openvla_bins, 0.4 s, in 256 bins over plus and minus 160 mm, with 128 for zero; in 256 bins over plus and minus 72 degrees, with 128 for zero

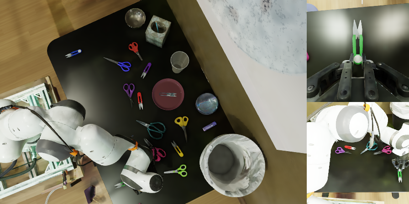R -125 433 1322, -40 27 88, -35 -93 12, 20. Camera 1414, -1 -13 -99

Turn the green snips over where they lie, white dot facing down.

123 124 93 139 110 101 0
